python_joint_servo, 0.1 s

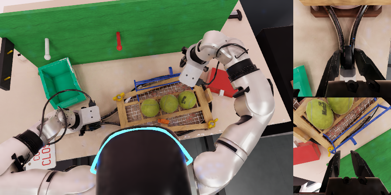R joints -85 -65 64 28 0 -45 80, 331 -169 139, 14 17 -98, 47 86 22, 25. L joints -53 91 -75 -21 -39 15 -39, 201 164 22, 6 -49 -87, -99 -13 0, 30. Camera 59 -4 692, 31 -4 -95, -11 -99 0
right.servo_j([-1.490, -1.131, 1.115, 0.489, 0.005, -0.784, 1.400])
right.gripper.move(0.025)
left.servo_j([-0.932, 1.587, -1.314, -0.373, -0.683, 0.255, -0.685])
left.gripper.move(0.030)

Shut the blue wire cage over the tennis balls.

right.servo_j([-1.568, -1.023, 1.161, 0.600, -0.082, -0.980, 1.387])
left.gripper.move(0.000)
